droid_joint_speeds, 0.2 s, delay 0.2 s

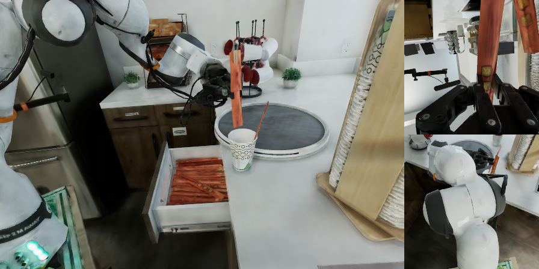R joints -8 30 20 -93 -77 67 136, 579 -188 264, -29 -95 -12, 94 -31 12, 20. Camera 197 -593 459, 47 73 -50, 81 -58 -7

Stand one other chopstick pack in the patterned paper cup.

[0.02, 0.24, -0.03, 0.03, 0.01, 0.05, 0.21, 1.00]
